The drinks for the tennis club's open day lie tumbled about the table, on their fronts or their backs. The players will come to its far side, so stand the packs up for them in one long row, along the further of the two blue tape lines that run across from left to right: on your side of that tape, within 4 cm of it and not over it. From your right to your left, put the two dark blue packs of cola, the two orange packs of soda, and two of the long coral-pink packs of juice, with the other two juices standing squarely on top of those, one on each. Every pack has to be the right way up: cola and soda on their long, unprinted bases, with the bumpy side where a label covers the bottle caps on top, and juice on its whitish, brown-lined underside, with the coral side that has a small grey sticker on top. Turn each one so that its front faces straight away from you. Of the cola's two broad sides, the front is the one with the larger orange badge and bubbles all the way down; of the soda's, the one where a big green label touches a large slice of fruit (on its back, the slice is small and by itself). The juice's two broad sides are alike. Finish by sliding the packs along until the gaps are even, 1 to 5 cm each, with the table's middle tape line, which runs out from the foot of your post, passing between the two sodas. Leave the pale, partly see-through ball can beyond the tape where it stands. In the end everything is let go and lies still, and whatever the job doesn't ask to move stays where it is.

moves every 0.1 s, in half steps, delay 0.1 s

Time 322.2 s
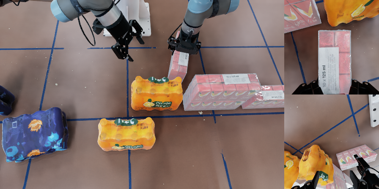C565 R505650367552584485548486586087 L557683391500600500402500521073

L497448501500500500485
R484500483505508503500 L497390501500500500485
R467500467509516504500 L496340498500500500485
R432500425519544507500 L499296497
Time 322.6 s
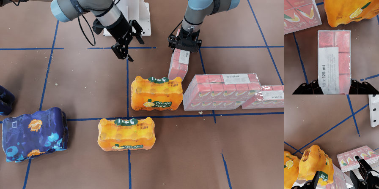C565 R504650367551585485549485586087 L557678391500600500402500521072

R398500389528568511500 L498264499
R374500364538596514500 L500246500
R358500347544616515500 L502236501
R356500347545630513500 L520240492499494502490
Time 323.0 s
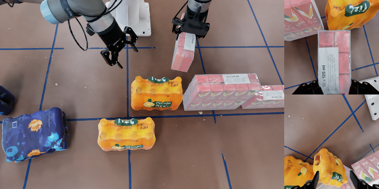C565 R496650358546587483564480574087 L556656391501600500402501521072

R355502348545640513500 L537248482499488502490
R363502356541644511500 L591302457499466502490
R369500362537648511500 L639356432499448502490
R375500369531650508500 L680412411499422502490
